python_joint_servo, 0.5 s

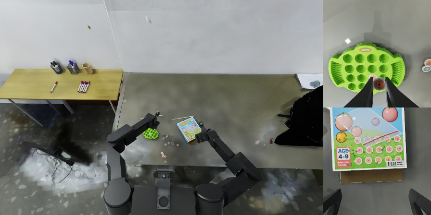R joints -41 49 54 -94 -61 -10 62, 483 -269 112, 38 19 -90, 43 -90 -1, 85. L joints 67 -18 -85 59 76 17 -73, 561 108 78, 5 -3 -100, -44 -90 0, 15. Camera -82 -12 1330, 56 4 -83, 4 -100 -2
right.servo_j([-0.722, 0.864, 0.946, -1.640, -1.070, -0.171, 1.084])
right.gripper.move(0.085)
left.servo_j([1.162, -0.309, -1.480, 1.038, 1.323, 0.288, -1.275])
left.gripper.move(0.015)

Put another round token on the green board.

right.gripper.move(0.086)
left.servo_j([1.177, -0.337, -1.520, 0.969, 1.373, 0.214, -1.277])
left.gripper.move(0.000)
